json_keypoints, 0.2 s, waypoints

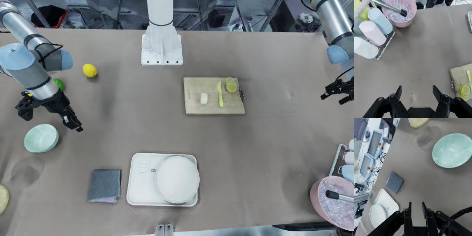R 591 -346 165, 32 18 -93, -80 -48 -36, 33. L 526 736 218, 7 -14 -99, -23 -97 12, 87. Camera 857 2 808, -41 8 -91, 6 100 6
{"right": {"points": [552.7, -367.3, 277.0, 611.9, -333.3, 174.8, 569.9, -358.4, 155.6]}, "left": {"points": [517.6, 751.9, 336.4, 513.8, 683.8, 224.1, 539.0, 787.2, 211.7]}}

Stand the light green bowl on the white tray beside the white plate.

{"right": {"points": [520.2, -482.4, 278.4, 576.5, -450.9, 174.0, 534.6, -475.4, 156.7]}, "left": {"points": [517.6, 752.0, 336.4, 513.7, 683.5, 224.1, 539.1, 787.6, 211.6]}}
